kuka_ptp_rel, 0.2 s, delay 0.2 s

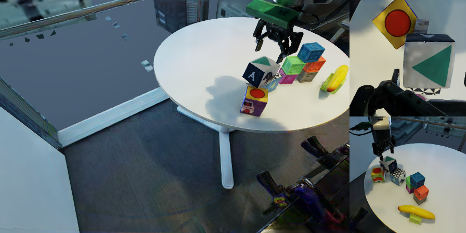R joints -19 17 8 -123 -4 140 83, 556 -115 180, 0 0 -100, 100 -2 0, 88. Camera 250 416 526, 57 -28 -78, -50 -86 -6

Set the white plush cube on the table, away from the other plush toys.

PTP_REL {A1 0.35, A2 1.87, A3 -0.24, A4 0.31, A5 -0.45, A6 1.49, A7 0.12}
